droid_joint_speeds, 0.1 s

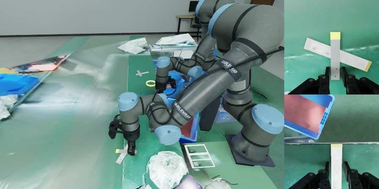R joints -46 -109 -121 -40 89 211, 450 -37 17, 0 0 -100, -22 98 0, 33. L joints -68 -115 -110 -45 91 16, 560 375 13, 0 1 -100, 11 -99 -1, 28. Camera 443 797 642, 13 -82 -56, -99 -15 -1

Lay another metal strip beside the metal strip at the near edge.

[0.00, 0.00, 0.00, 0.00, 0.00, 0.00, 0.61, 0.00, 0.01, -0.01, 0.01, 0.00, 0.00, 0.70]
